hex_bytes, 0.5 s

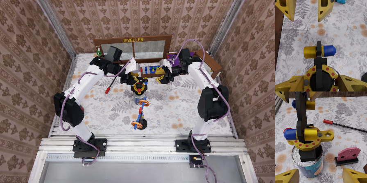R 87 715 519, -91 42 1, 2 0 100, 45. L -32 685 488, 77 64 3, 4 0 -100, 35. Camera 947, -3 86 50, 100 4 0

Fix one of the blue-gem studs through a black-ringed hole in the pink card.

7FE805801800800800828802800815800800800A29
